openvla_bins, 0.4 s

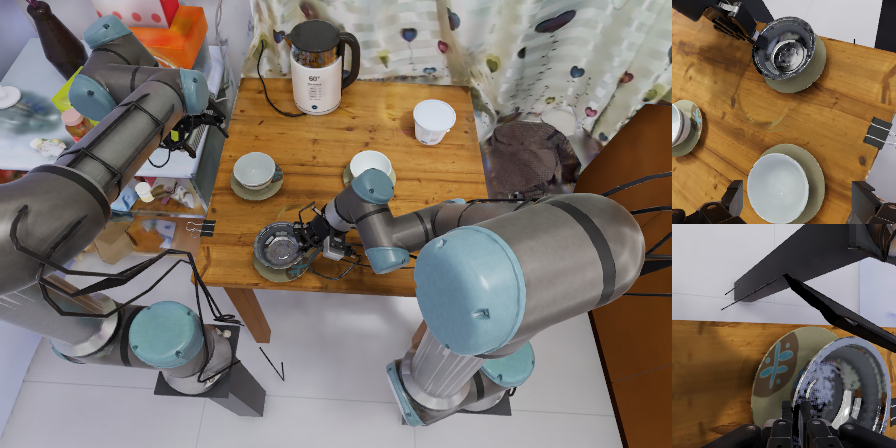R -79 55 1024, -51 41 76, -86 -29 -42, 9. L -294 -185 979, 40 53 75, -86 49 11, 87. Camera 981, 1 -51 -86

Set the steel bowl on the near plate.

128 129 130 128 128 128 0 128 128 128 128 128 128 255
